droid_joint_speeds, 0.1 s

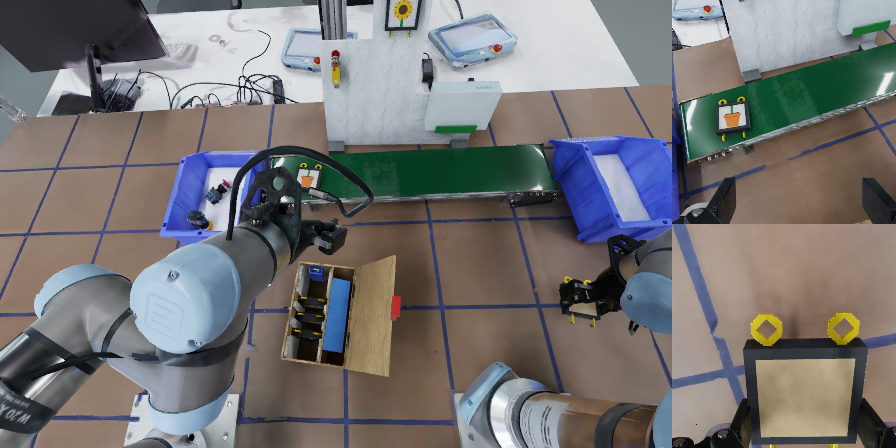R joints 42 -91 136 -129 -96 -36, 297 -546 55, -17 4 -98, -21 -98 0, 72. L joints -116 -76 -123 -31 95 -4, 416 44 340, 61 -22 -76, -34 -94 0, 88. Camera 183 -26 814, 41 5 -91, -1 -100 -6

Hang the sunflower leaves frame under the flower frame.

[0.00, 0.00, 0.00, 0.00, 0.00, 0.00, 0.32, 0.00, 0.00, 0.00, 0.00, 0.00, 0.00, 0.00]
